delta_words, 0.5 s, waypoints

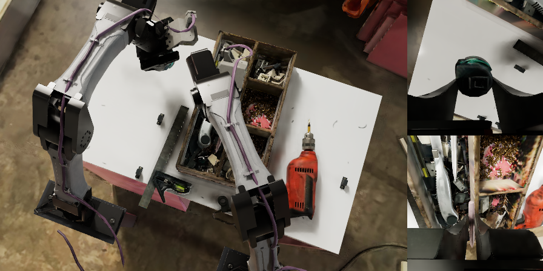R 55 995 274, 26 94 19, 93 -20 -30, 10. L -114 994 443, 45 89 5, 14 -1 -99, 57. Camera 1112, 0 97 23, 100 0 0

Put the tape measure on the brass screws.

R left 10 down 51 tipnear 2 cw 2 tipleft 2 close 10 L left 1 tipaway 0 close 41
